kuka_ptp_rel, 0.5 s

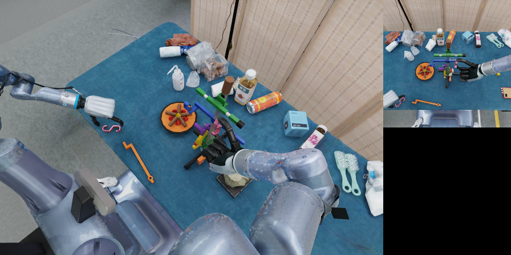R joints 104 -44 -25 -76 -160 59 -90, 424 -71 317, 57 82 -4, -6 0 -100, 77, tips -12 83 133, -22 146 145, -24 79 88, -41 80 80, -57 82 66. L joints -13 -64 -1 -77 127 59 -7, 229 338 35, -18 -19 -97, 72 -70 0, 89, tips 4 81 140, 18 155 150, 19 78 80, 37 82 73, 54 83 64. Camera 181 -221 850, 32 34 -89, 73 -68 0

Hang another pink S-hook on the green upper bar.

R: PTP_REL {A1 -0.48, A2 -2.52, A3 -1.91, A4 4.28, A5 3.13, A6 1.41, A7 -5.94}
R: GRIP(31.4)
L: GRIP(96.0)
